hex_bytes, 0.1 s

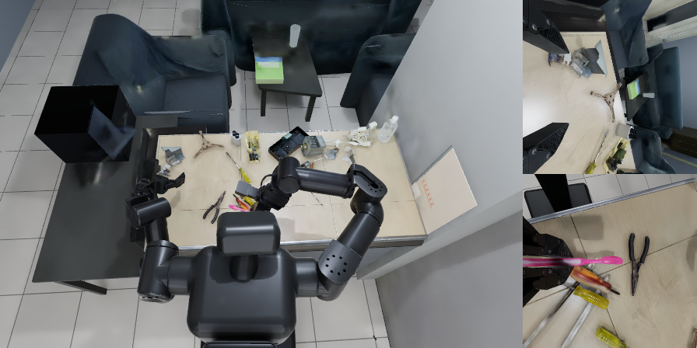R -9 1183 453, -31 95 9, 30 0 95, 13. L -350 1146 631, 24 59 77, 95 0 -30, 103. Camera 1260, 2 88 47, 100 -2 0

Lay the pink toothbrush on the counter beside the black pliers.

84177583582A82374EFFF800800800800800800000
